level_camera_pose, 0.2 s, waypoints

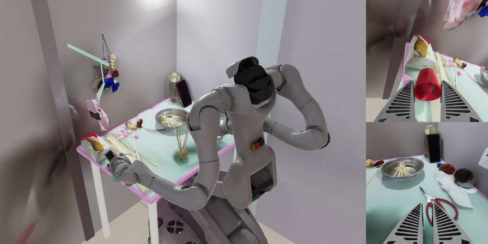R 164 1183 1657, -40 61 69, 87 0 50, 22. L -335 1198 1417, -31 48 82, 73 -44 52, 66. Camera 1248, 0 56 83, 100 0 0
R541796664460561569587500550022 L416799604469548582573456552066

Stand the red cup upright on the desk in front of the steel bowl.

L420791605474542587589476538051
